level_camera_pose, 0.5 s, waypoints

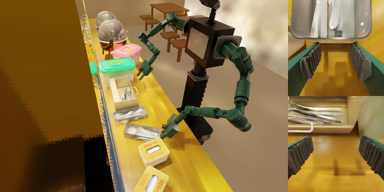R -48 870 1364, -59 79 -17, -29 -1 96, 71. L 139 966 737, -45 89 4, 22 7 97, 46. Camera 1012, 0 63 77, 100 0 0
R488718591441579483471499596071 L535742434455589504522507597046

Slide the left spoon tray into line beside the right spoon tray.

R488718591441579483471499596072 L522741440454589502515506599046
